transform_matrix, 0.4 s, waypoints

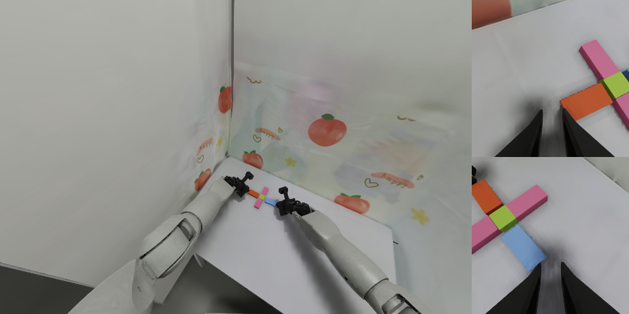R 632 -202 18, 60 23 -76, 36 -93 0, 26. L 724 -17 21, 37 -53 -76, -81 -58 1, 26. Base. Camera 156 61 874, 70 -1 -71, 1 -100 3
right matrix: 0.714 0.357 0.602 0.632 0.271 -0.934 0.232 -0.202 0.645 -0.002 -0.764 0.018; gripper: 0.026
left matrix: 0.453 -0.811 0.371 0.724 -0.613 -0.585 -0.531 -0.017 0.647 0.013 -0.762 0.021; gripper: 0.026
base: 0.000 0.000 0.000

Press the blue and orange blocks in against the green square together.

right matrix: 0.717 0.357 0.599 0.633 0.273 -0.934 0.230 -0.196 0.641 -0.002 -0.767 0.017; gripper: 0.027
left matrix: 0.453 -0.810 0.371 0.722 -0.614 -0.586 -0.530 -0.019 0.646 0.013 -0.763 0.020; gripper: 0.027
